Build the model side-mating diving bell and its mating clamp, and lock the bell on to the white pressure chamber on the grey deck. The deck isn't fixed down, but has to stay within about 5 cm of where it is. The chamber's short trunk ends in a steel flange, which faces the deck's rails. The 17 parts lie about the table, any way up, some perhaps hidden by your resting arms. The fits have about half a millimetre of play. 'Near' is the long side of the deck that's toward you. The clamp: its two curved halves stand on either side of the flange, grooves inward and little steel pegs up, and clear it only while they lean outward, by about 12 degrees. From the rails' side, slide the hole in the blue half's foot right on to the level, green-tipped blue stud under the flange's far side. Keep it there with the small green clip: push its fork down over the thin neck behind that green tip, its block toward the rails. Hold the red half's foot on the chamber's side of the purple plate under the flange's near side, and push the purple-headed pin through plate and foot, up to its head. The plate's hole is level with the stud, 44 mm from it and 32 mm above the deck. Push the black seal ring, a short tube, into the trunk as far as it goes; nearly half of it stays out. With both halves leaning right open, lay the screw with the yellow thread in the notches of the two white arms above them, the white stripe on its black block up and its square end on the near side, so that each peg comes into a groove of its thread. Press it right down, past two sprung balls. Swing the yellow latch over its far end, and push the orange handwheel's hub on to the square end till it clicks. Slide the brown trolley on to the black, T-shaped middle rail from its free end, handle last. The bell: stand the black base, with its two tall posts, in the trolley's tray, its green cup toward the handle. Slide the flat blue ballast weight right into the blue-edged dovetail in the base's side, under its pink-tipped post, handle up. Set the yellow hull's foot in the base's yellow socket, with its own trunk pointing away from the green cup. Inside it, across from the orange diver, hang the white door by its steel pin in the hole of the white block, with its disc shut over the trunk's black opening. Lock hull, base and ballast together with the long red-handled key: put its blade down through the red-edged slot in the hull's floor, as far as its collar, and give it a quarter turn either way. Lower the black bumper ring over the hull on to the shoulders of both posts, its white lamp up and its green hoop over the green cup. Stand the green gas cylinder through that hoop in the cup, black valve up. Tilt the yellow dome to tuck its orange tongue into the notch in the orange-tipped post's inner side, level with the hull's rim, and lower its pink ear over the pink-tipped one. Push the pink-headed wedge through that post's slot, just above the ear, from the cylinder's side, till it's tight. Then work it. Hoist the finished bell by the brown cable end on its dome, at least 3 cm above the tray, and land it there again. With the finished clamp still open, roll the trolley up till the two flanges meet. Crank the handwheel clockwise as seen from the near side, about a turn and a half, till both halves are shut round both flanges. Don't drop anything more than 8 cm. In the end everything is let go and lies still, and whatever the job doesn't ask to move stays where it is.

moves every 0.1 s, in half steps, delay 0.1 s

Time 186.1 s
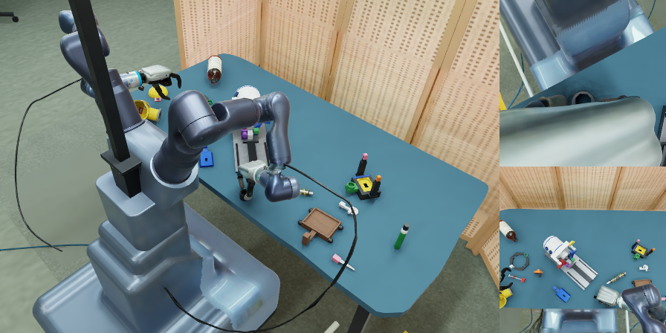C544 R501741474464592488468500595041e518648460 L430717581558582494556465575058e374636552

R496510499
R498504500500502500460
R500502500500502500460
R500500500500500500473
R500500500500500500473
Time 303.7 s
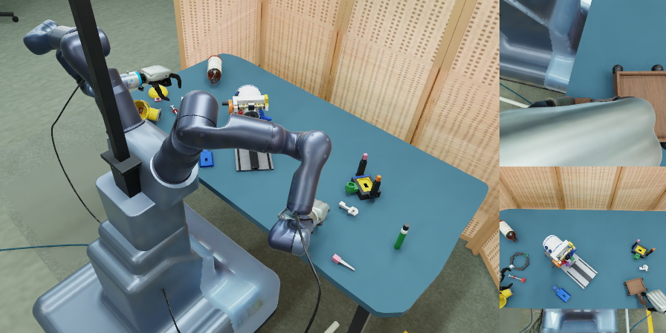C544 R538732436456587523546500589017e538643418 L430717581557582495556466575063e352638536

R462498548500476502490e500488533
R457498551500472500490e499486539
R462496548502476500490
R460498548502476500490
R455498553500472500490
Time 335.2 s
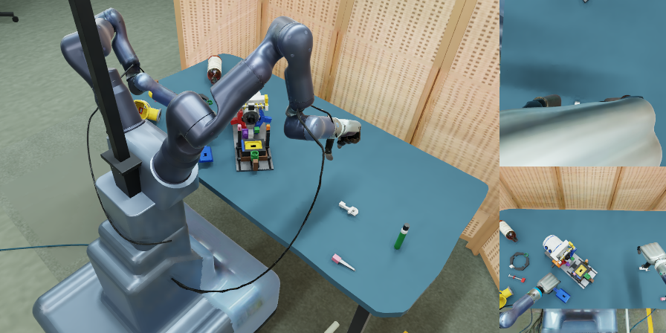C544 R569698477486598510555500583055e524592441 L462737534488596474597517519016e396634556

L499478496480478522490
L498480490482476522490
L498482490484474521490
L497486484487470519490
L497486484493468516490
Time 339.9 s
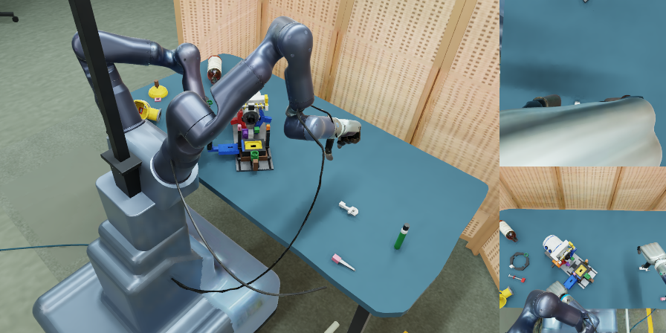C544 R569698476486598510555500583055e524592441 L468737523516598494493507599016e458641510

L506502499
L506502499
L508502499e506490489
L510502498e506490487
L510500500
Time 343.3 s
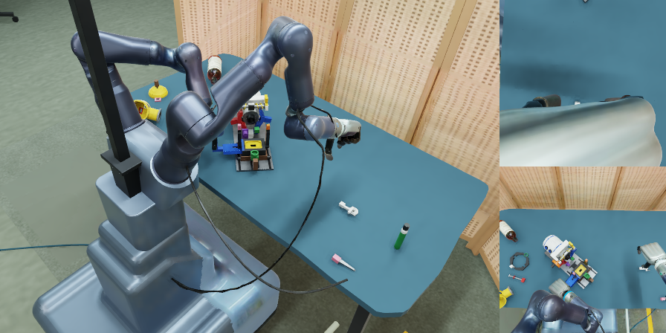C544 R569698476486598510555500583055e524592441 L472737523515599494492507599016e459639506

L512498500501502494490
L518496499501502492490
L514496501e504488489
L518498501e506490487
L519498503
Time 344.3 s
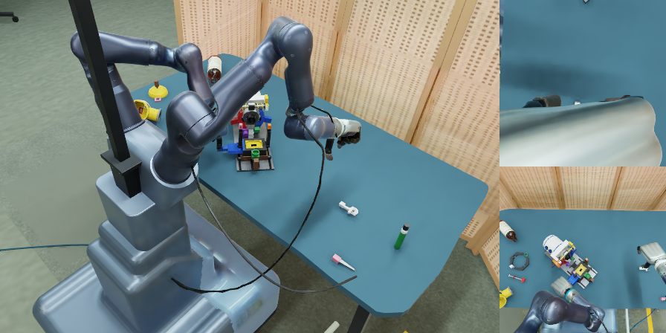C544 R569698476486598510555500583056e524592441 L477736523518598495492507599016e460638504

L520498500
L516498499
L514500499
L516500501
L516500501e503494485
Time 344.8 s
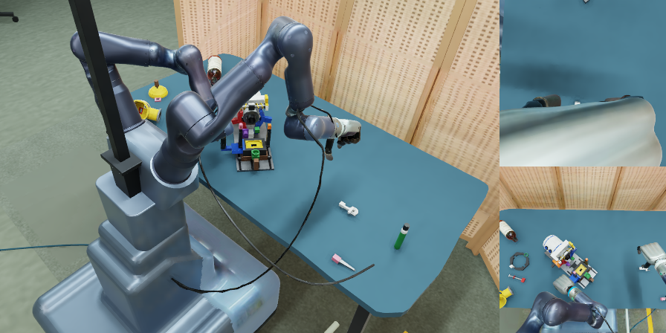C544 R569698476486598510555500583056e524592441 L480736524517598495492507599016e460638502

L514500499e503494483
L516498501
L513498502
L506500501
hold
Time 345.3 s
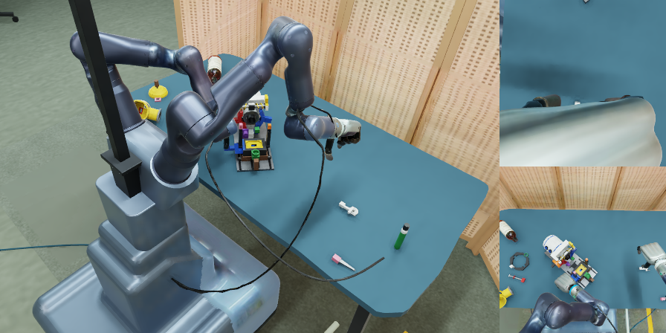C544 R569698476486598510555500583056e524592441 L483736524517598495492507599016e461638500

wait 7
L500502500
L500504500
L500504502
L498506500
L498506500
L498504500
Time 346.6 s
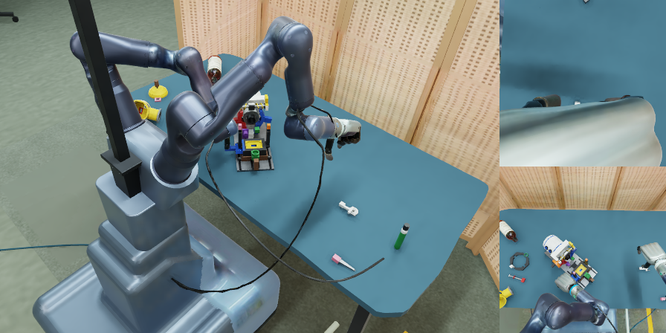C544 R569698476486598510555500583056e524592441 L483736524518598495492507599016e461638500

L500500500
hold
hold
hold
L500500500500500500523
L500500500500500500523
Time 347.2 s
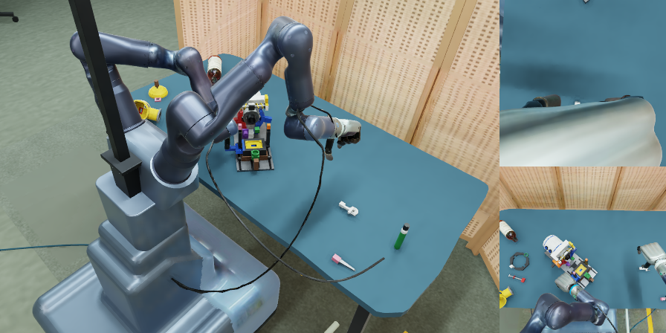C544 R569698476486598510555500583056e524592441 L484736524518598495492507599016e461638500

L498500500500500500514
L498502500500500500505
hold
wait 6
L491500498
L485500497
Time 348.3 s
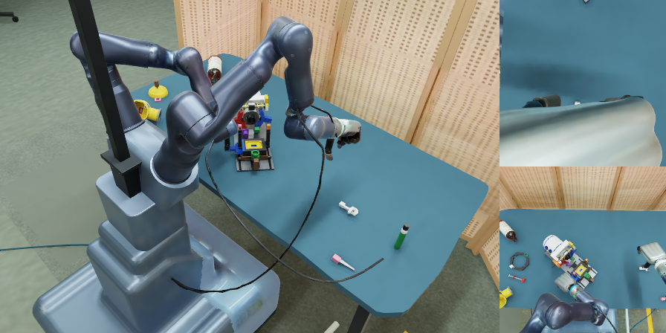C544 R569698476486598510555500583056e524592441 L483737524518598495492507599028e461638500

L484498499
L491496504
L490496502
L488498502
L486498501
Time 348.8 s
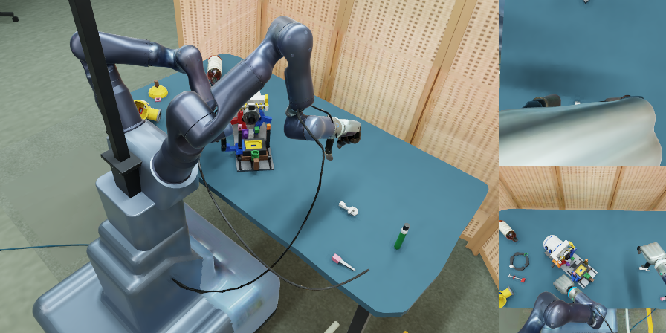C544 R569698476486598510555500583056e524592441 L480737523518598494492507599028e461637501

L488496500
L492496501
L496498503
hold
hold
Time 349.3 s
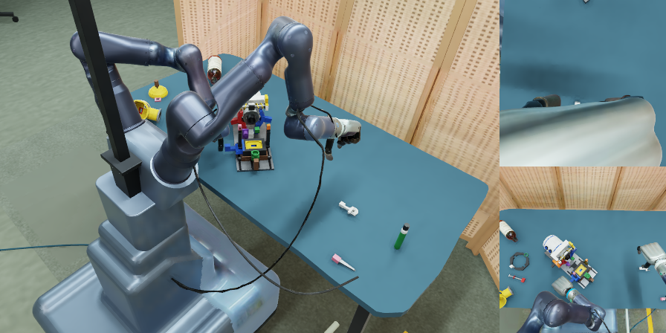C544 R569698476486598510555500583056e524592441 L478737523518598495492507599028e461637502

hold
L501502504500500500469
L501508506502500500469
L503512506500500500494
L500512502
L500506500
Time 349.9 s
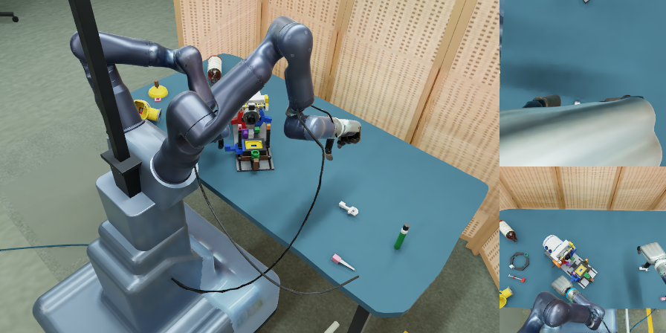C544 R569698476486598510555500583056e524592441 L478738524518598495492506600000e460638502

hold
hold
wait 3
L504500499
L504500499
L506500499
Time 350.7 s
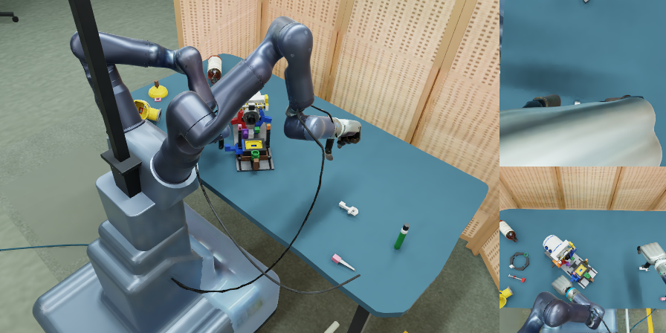C544 R569698476486598510555500583056e524592441 L478739525518598495492507599000e460639502

L506500499
L506500499
L504500499
L504500497
L504500497
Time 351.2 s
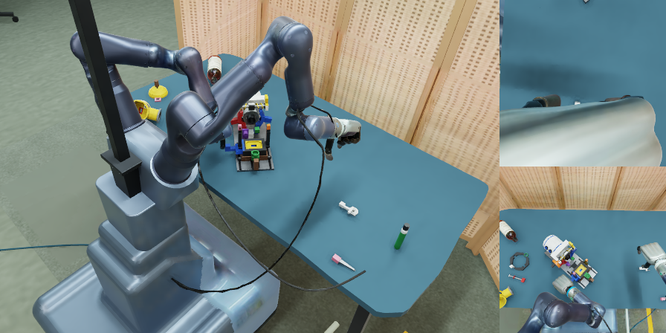C544 R569698476486598510555500583056e524592441 L480739525518598495492506600000e460639501

L504502499
L506500499
L508500499e501498486
L512500498e503498483
L510500500
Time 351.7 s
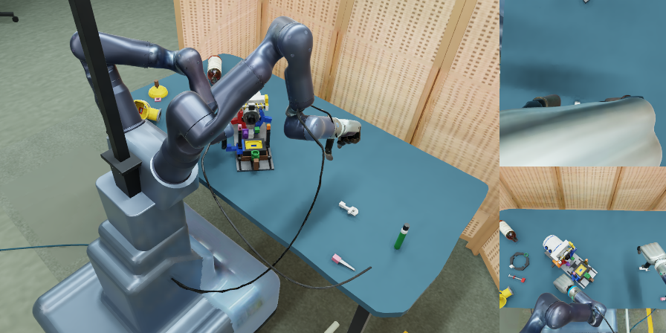C544 R569698476486598510555500583056e524592441 L481739525518598495492507599000e460639500

L510500500
L510500500
L508500501
L508502499
L512502498
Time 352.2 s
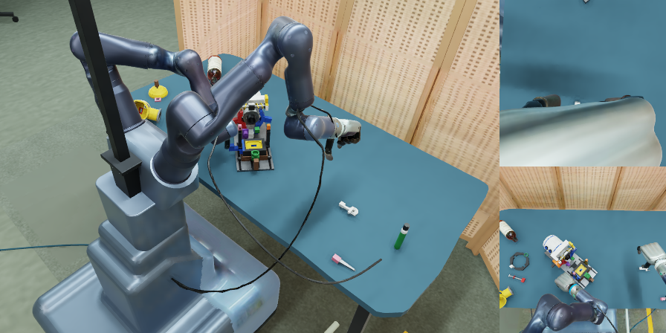C544 R569698476486598510555500583056e524592441 L484739525518598495492506600000e460639499

L510500498
L506500499
L506500499
L506502497
L506502497
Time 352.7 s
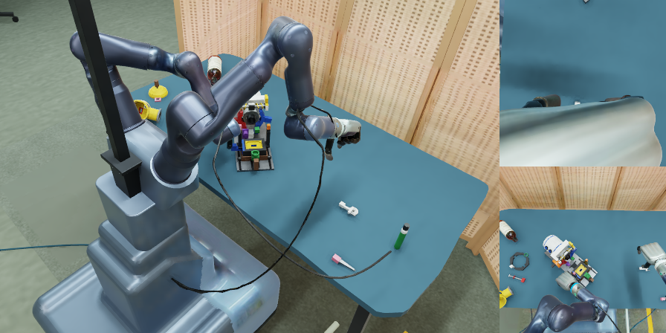C544 R569698476486598510555500583056e524592441 L486739525518598495492506599000e460640498

L506500499
L508498499
L510498498e502496487
L512498498
L514498499
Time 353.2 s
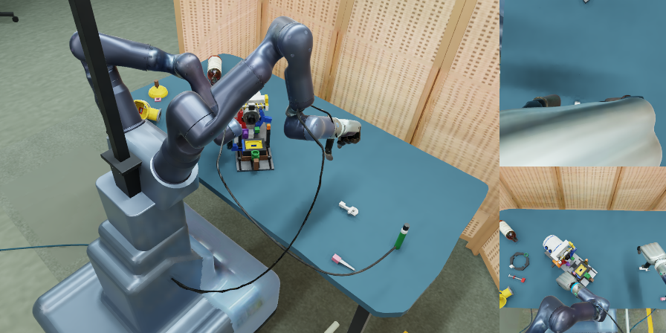C544 R569698476486598510555500583056e524592441 L486739525517598495492507599000e460640497

L500500500500500500500
hold
hold
hold
hold
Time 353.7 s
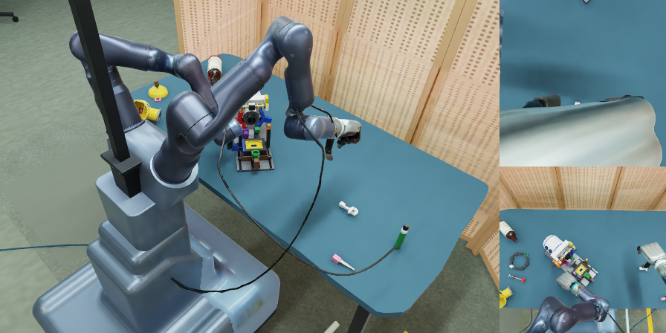C544 R569698476486598510555500583056e524592441 L486739525517598495492507599000e460640496

L504498501
L506500501
L506500501
L508498499
L500500500
L500500500500500500500
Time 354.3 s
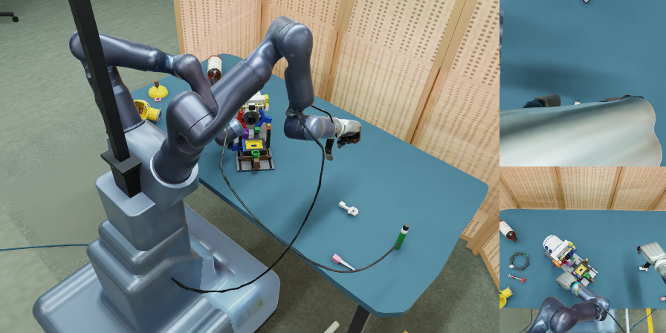C544 R569698476486598510555500583056e524592441 L486739525516599495491506599000e460641496

hold
hold
hold
hold
L487480498
L473460497
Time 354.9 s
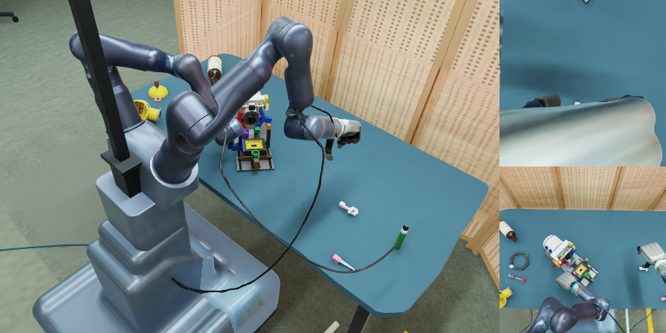C544 R569698476486598510555500583056e524592441 L485738525517598495491507599000e460639497

L455456510502488498525
L443466521503474493525
L438478526505466493515
L440486525504464491505
L440490527504464491500
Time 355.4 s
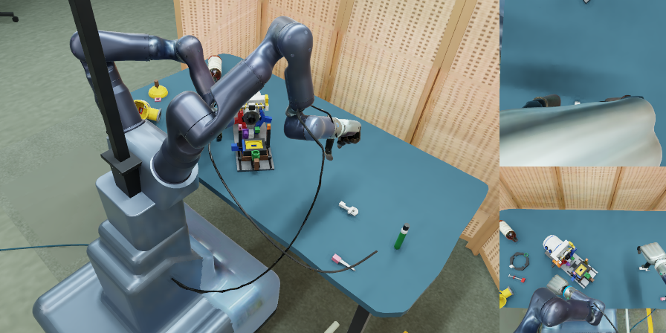C544 R569698476486598510555500583056e524592441 L473730529525597503470505595019e461631505

L440490529504466491500
L440490529504464491500
L440490529504464491500
L442490529504464491500e483500552
L440490529504464491500e480500555
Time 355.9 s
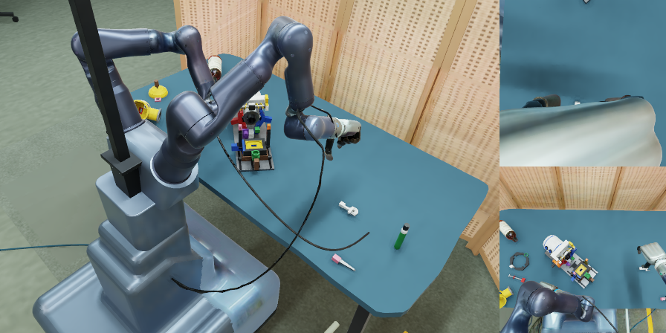C544 R569698476486598510555500583056e524592441 L460728536532594515444506582019e459629514

L442490527504464491500
L442490527504464491500
L442492527504464489500
L442492527502464489500
L442492527502464491500
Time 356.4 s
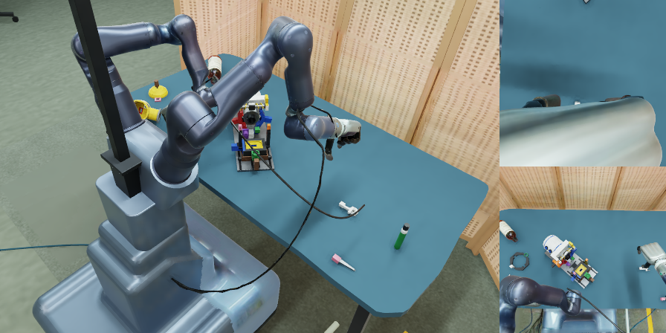C544 R569698476486598510555500583056e524592441 L445725544534588532419511558019e452626527

L442492529504464489500
L442492527504464489500
L442490527502464489500
L444490525504464489500e447490553
L444492527504464489500e442490551
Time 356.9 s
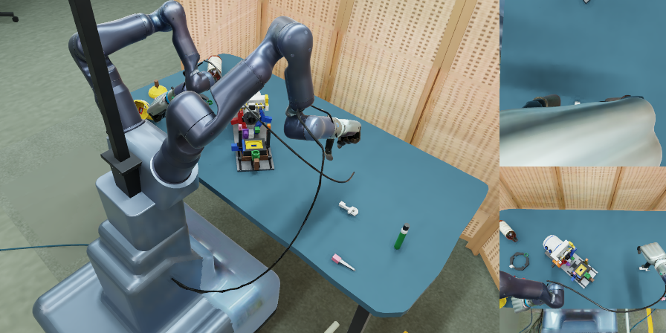C544 R569698476486598510555500583056e524592441 L432723551531583546407518532020e444622538

L444492527502464489500
L444490529504464489500
L442492525504464489500
L444492525504462489500
L444492527504462487500
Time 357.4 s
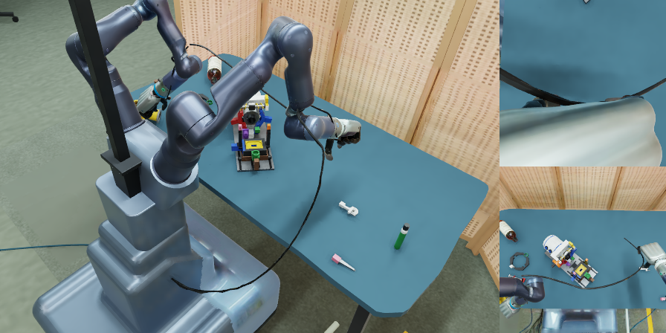C544 R569698476486598510555500583056e524592441 L419721558523578558404527502020e429618549

L444490527504464487500
L444492527504464489500
L449496524504468491500
L464498517503478493500
L476504515501484496500
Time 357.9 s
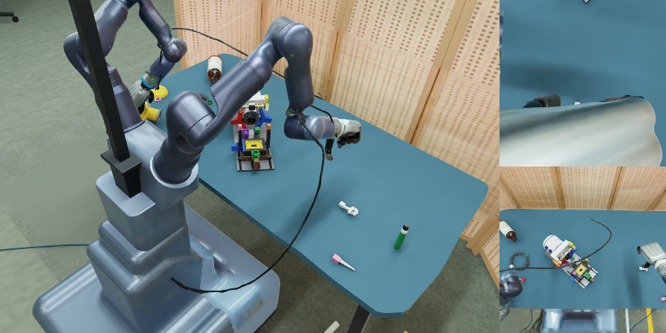C544 R569698476486598510555500583056e524592441 L406719565512574567410537476020e414612554

L480510514501486496500
L482512513501488496500e473510507
L487508508500492498500e479510506
L495508507
L499510504
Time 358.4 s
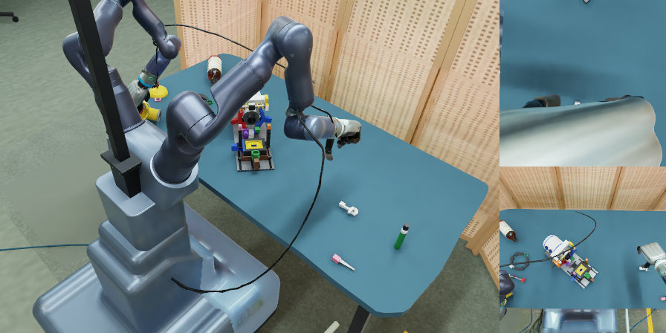C544 R569698476486598510555500583056e524592441 L402721569508572569414540468020e408613556

L500512502
L499514504
L499514504
L498512502
L498506500
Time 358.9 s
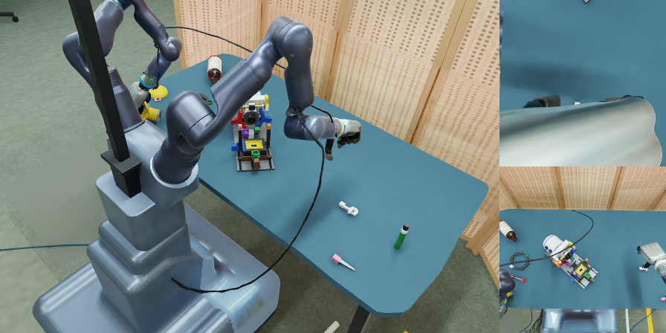C544 R569698476486598510555500583056e524592441 L403724570508572569414540467020e409616556

hold
hold
hold
L499512506
L500520512
L500518510
